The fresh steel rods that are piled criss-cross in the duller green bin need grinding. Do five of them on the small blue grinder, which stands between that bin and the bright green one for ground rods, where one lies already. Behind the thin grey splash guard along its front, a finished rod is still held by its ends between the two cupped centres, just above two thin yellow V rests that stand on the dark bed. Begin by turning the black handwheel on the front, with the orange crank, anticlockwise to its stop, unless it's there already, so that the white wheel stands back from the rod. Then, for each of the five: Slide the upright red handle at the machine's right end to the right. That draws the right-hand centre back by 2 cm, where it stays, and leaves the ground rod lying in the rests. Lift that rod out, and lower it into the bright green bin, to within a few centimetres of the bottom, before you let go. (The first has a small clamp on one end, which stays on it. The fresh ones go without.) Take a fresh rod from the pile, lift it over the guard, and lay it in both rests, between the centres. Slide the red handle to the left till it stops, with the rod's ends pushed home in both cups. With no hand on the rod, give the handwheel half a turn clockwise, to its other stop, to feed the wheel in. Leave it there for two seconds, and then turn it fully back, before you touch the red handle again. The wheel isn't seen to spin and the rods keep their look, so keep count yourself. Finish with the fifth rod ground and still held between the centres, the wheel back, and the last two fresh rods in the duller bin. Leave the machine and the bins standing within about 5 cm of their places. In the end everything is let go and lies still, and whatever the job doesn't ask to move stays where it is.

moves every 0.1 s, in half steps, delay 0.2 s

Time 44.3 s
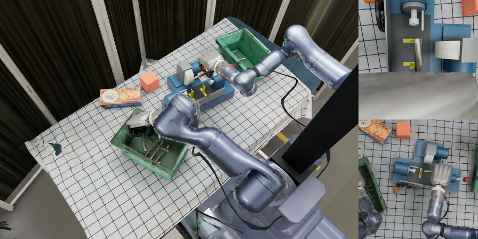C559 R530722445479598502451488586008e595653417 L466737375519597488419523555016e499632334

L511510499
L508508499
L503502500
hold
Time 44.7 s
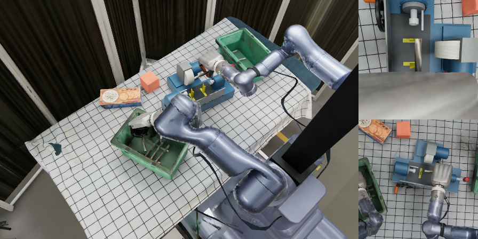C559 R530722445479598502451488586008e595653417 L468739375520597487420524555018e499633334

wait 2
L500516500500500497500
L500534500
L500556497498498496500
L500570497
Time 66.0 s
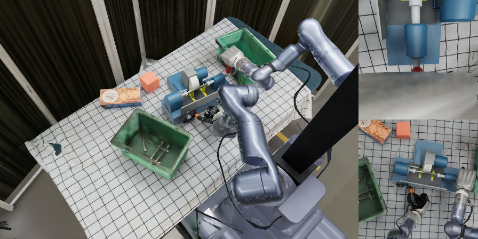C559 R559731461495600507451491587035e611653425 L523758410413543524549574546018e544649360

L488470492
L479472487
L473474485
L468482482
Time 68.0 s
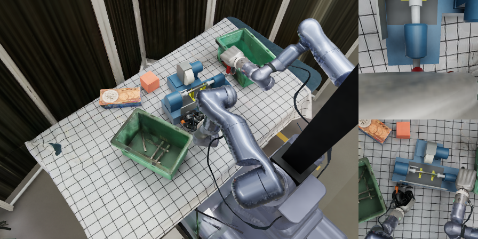C559 R559731461495600507451491587035e611653425 L506758401413543524549574546018e528650357

hold
hold
hold
R502500501500500500485 L500502500500500500528
R503500500500500500485 L500502500500500500528
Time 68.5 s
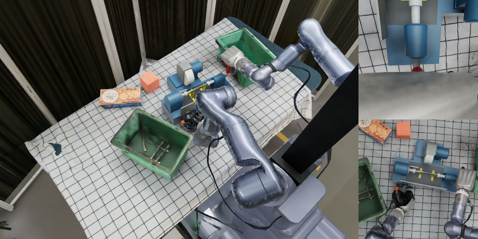C559 R559731461495600507451491587035e611653425 L506758401413543524549574546018e528650357

R503500500500500500486 L500502500500500500515
R502500501500500500492 L500502500500500500505
R502500501500500500491 L511492496501498498496
R503500503500500500492 L524482491503494497500
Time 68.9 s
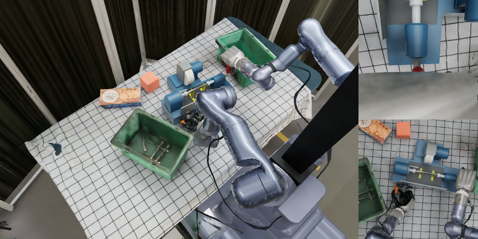C559 R559732461495600507451492587022e611653426 L506759401413543524549574546033e529650357

R512500508501500498492 L527470494508484494500
R523500513501500498492 L517462496512474489500
R528500517 L508462497513470488500
R528500517 L504464498515468486500
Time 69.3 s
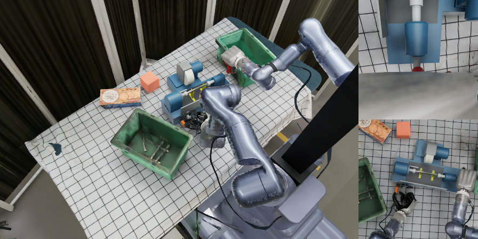C559 R561732462495600507451491587022e613652426 L510754399412546515546570555033e531647358

R518500510 L501466498515466486500
R510500506 L500466500515466486500
R507500504501502498526 L498466499515468486500
R506500502501502498526 L497466497515468486500
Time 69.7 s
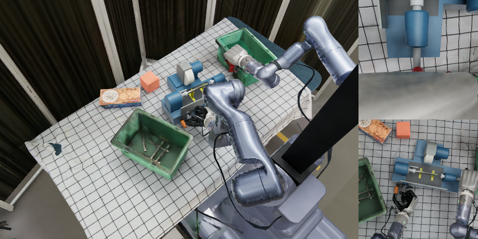C559 R563732463494600507450492586022e616652427 L510747398415553499536559572033e533643358

R503494503500502497506 L495468496515468486500
R498488499 L494468495515468486500
R488474495 L490468494513466488500
R481470488500498503500 L490470494513466488500
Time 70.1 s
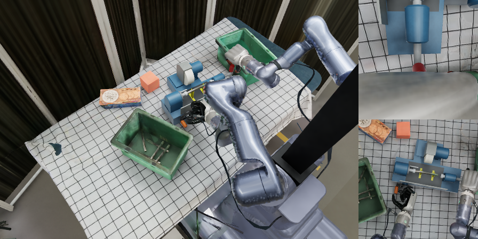C559 R565730464496600507451492587034e615651427 L508740397423563485523548585033e533639357

R463478478502498507500 L488472492512466486496
R453490469502500507500 L484472488512468486500
R441502461501498508500 L481474486513468485500
R438504462501498508500 L479476484510466485500
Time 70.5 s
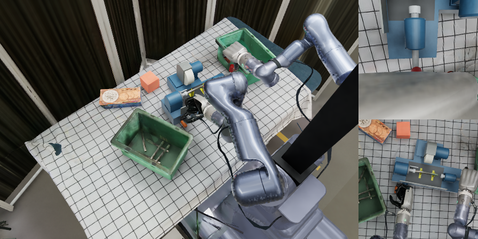C559 R560726461494599508451490587034e613649426 L505735395433570474507540591033e532635356

R439508463501500508496 L473476482510466485500
R438510464501500508500 L473478482512466484500
R438512464501498508500 L472480478510466485500
R438512464502498510500 L473482479510466485500
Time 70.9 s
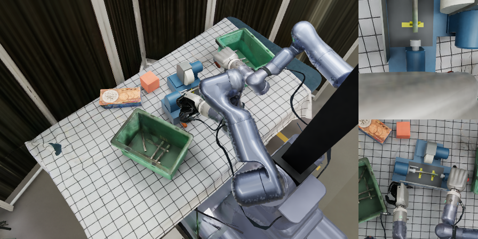C559 R547728453488599509452486586034e602655421 L499730391451580465485532594032e528629352

R438514464502498510500 L472486481510466485500
R438514464502498510500 L472488481509466484500
R438518467502498510495 L473492479509466484495
R440524468502498510495 L470494479512466484495
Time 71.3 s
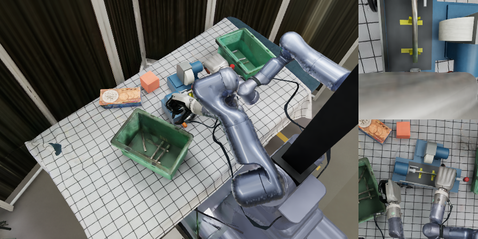C559 R535731446481598510452482586034e593661415 L493727386470587461465528589032e523624348

R447534472501498508500 L470500479509466484500
R453540475502496507500 L470502479509466484500
R469542484 L473506479510466482500e463500475
R482540487500498503500 L470508476509466484500
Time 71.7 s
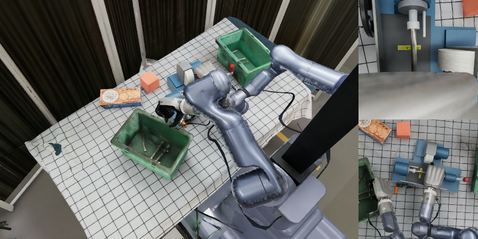C559 R524737442475596512453477585029e587668408 L487727382490592462447527580026e517622344

R492528493 L470512476509466484500
R495520496 L472516478509466484500
R497510500 L472518478509468484500
R498506499 L476516482508472485500
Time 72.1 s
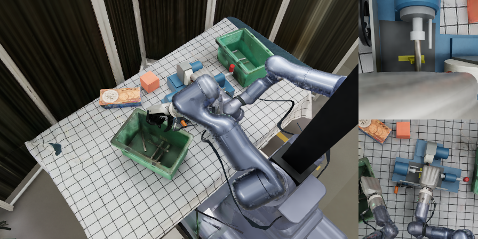C559 R522742440473596512453476585029e585673405 L482729377508594467434530569026e511622340

L483510485506480490500
L487508491505484491495
L487508491504486493495
L488506492504486493500
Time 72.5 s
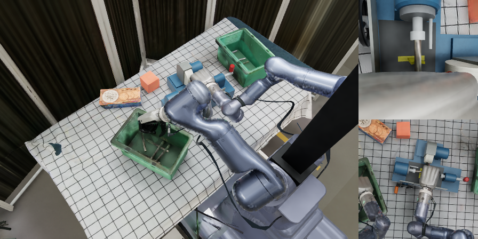C559 R522743440473596512453476585029e585674404 L477732373522594474425533558025e506623337

L491506492502488494500
L491504495504490495500
L491504495504492495500
L491504495504490495500
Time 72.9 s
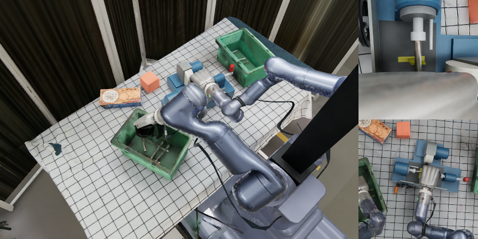C559 R522743440473596512452476585029e585674404 L475734371529593479421536551021e504624335

L493504496503492497500
hold
hold
hold
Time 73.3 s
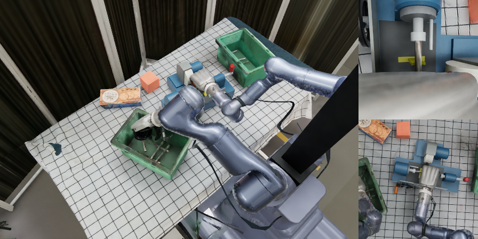C559 R522743440473596512452476585029e585674404 L473735370532593482420536547021e503625334

hold
L502512501
L502526501
L501550498
L500566497
L501548496
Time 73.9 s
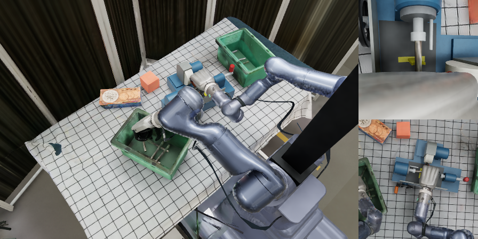C559 R522743440473596512452476585029e585674404 L473740371532593483420536547021e502629336

L498548496
L494562500
L500566497
L498564499
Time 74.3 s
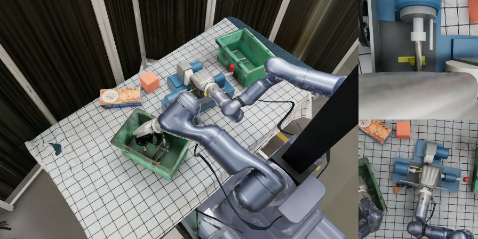C559 R522743440473596512452476585029e585674404 L473750371532593483420536547021e501637338

L498570499
L501550496
L503532497
L498526499
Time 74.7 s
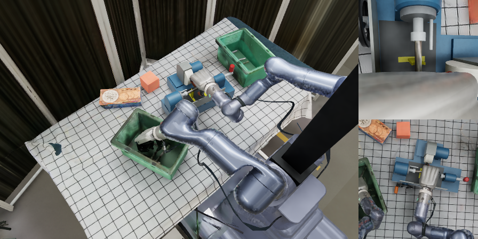C559 R522743440473596512452476585029e585674404 L474764370532593482420537547021e502649341

R500500500500500500491 L501520496
R500500500500500500491 L503508497
R500500500500500500490 L500500500500500500491
R500500500500500500493 L498500499500500500491e494504495
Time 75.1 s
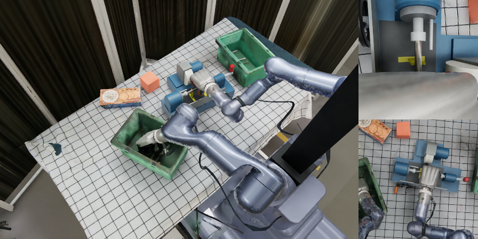C559 R522743440473596512452476585021e585674404 L474768370532593483420537547021e502653341

R500500500500500500490 L498500499500500500489
R500500500500500500493 L498500499500500500492
hold
hold
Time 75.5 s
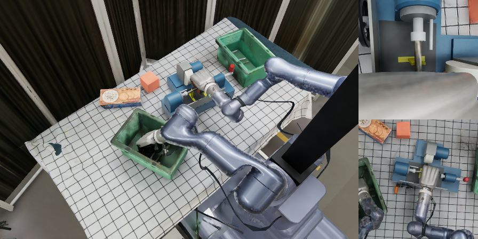C559 R522743440473596512452476585008e585674404 L474768370532593483420537547009e501653341

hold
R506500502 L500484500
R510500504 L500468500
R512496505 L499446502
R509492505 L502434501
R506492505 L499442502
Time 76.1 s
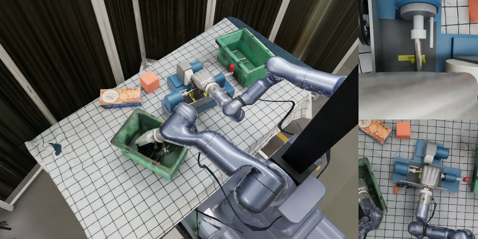C559 R523743440473596512452476585008e585673405 L473762370533593482420537547009e501647340

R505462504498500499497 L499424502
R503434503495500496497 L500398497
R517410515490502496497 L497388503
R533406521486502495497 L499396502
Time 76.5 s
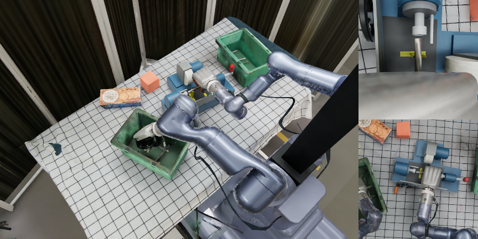C559 R524737441475596510451479585008e588667409 L473745369532593482420537547000e501634336

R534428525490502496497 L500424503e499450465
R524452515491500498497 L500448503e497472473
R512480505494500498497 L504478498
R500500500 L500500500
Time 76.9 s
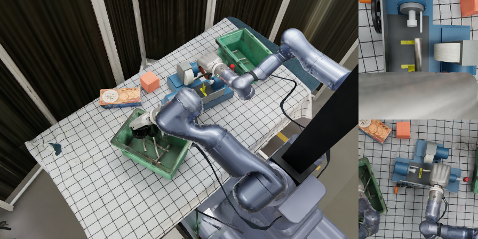C559 R530723445479598502451488586008e593655416 L473729369532593482420537548000e501622330

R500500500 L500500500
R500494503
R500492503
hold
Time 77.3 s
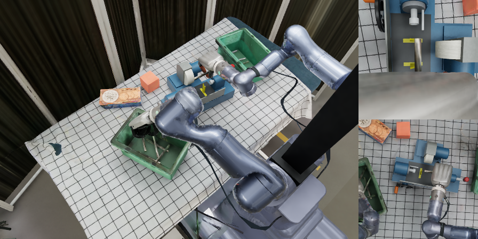C559 R531722445479598501451488587008e595653417 L472728369532593483420537547000e501621329

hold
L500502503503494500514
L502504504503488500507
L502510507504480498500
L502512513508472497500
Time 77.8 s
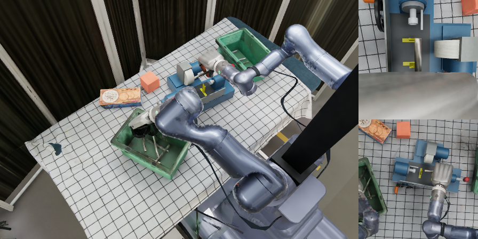C559 R531722445479598501451488587008e595653417 L472728369533593485418536545003e501621329

L501514514511466496508
L502514515511464496508
L504514514508466497508
L504514514508464497507
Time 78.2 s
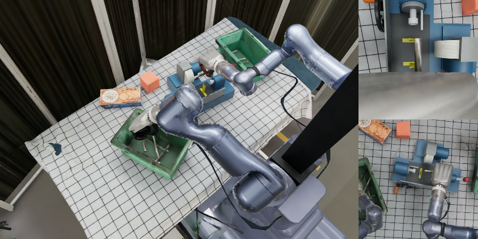C559 R531722445479598501451488587008e595653417 L473731372537593501410536526005e502625333

L504514514511466496508
L502512513508470497507
L502510507505478497505
L502510507505480497507
